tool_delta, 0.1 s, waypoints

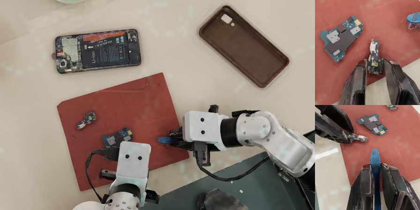R 31 899 180, -84 55 0, 1 2 100, 11. L -38 915 138, 13 78 62, 98 -1 -19, 19. Camera 933, 0 97 26, 100 0 0

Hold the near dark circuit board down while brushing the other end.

R500500500500499500489 L510496495498502505489
